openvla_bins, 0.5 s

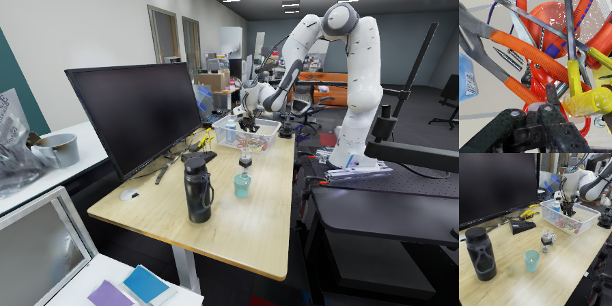R 118 -116 1154, 4 64 76, 81 42 -40, 36. Camera 531, 0 -88 -47

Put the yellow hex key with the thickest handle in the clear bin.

128 128 128 127 128 128 105
